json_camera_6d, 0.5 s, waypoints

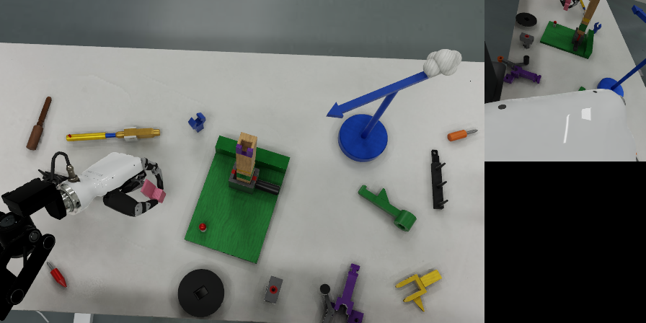R 370 126 725, -74 -7 67, 12 -99 3, 35, tips -42 127 185, -42 179 195, -48 131 147, -67 136 137, -87 143 129. L -152 61 913, 72 42 55, 31 -91 28, 19, tips 18 113 196, 17 169 199, 28 130 154, 49 134 148, 71 139 144. Camera 956, 0 -30 -96
{"right": {"position": [0.370, 0.126, 0.725], "rotation": [-0.665, -0.106, -0.739, 0.123, -0.992, 0.032], "gripper": 0.035, "thumb": [-0.042, 0.127, 0.185], "index": [-0.042, 0.179, 0.195], "middle": [-0.048, 0.131, 0.147], "ring": [-0.067, 0.136, 0.137], "little": [-0.087, 0.143, 0.129]}, "left": {"position": [-0.152, 0.061, 0.913], "rotation": [-0.620, 0.029, 0.784, 0.312, -0.908, 0.280], "gripper": 0.019, "thumb": [0.018, 0.113, 0.196], "index": [0.017, 0.169, 0.199], "middle": [0.028, 0.130, 0.154], "ring": [0.049, 0.134, 0.148], "little": [0.071, 0.139, 0.144]}}

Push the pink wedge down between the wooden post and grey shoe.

{"right": {"position": [0.345, 0.118, 0.720], "rotation": [-0.650, -0.014, -0.760, 0.065, -0.997, -0.037], "gripper": 0.042, "thumb": [-0.042, 0.127, 0.184], "index": [-0.042, 0.179, 0.195], "middle": [-0.048, 0.131, 0.147], "ring": [-0.067, 0.136, 0.137], "little": [-0.087, 0.143, 0.129]}, "left": {"position": [-0.122, 0.070, 0.841], "rotation": [-0.254, 0.216, 0.943, 0.303, -0.908, 0.289], "gripper": 0.000, "thumb": [0.018, 0.113, 0.196], "index": [0.017, 0.169, 0.199], "middle": [0.028, 0.130, 0.154], "ring": [0.049, 0.134, 0.148], "little": [0.071, 0.139, 0.144]}}
